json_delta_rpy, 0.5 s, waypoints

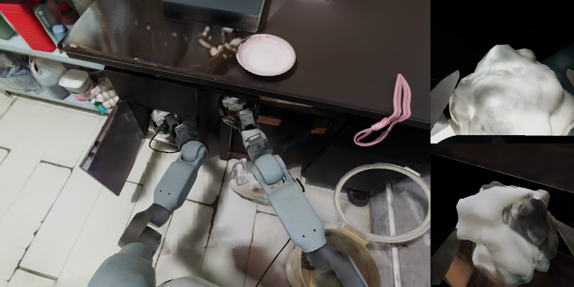R 651 229 515, 75 66 0, 63 -72 28, 91. L 607 551 291, 51 82 -26, 85 -53 0, 101. Camera 111 81 1195, 44 18 -88, 39 -92 0

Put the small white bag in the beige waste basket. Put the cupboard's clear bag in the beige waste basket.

{"right": {"position": {"x": -1.2, "y": 0.1, "z": 0.1}, "rotation": {"roll": 0.0, "pitch": 0.2, "yaw": -0.1}, "grip": 0.39}, "left": {"position": {"x": 5.0, "y": 12.2, "z": -17.7}, "rotation": {"roll": 0.0, "pitch": 0.2, "yaw": 0.2}, "grip": 0.98}}
